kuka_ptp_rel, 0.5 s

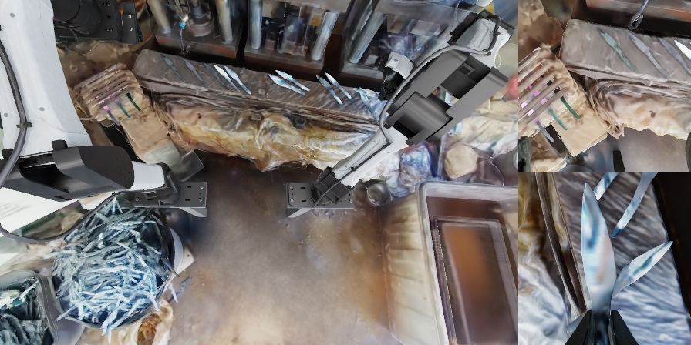R joints -43 108 93 -84 -21 -110, 275 -402 652, 14 36 -92, 91 -41 -2, 11. L joints 13 76 99 -83 5 11, 273 278 831, 50 2 -87, 1 -100 -1, 98. Camera -136 -4 1216, 29 -5 -96, 0 -100 5

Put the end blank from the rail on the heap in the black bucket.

R: PTP_REL {A1 29.24, A2 -15.65, A3 -18.61, A4 10.11, A5 0.51, A6 23.45}
R: GRIP(0.0)
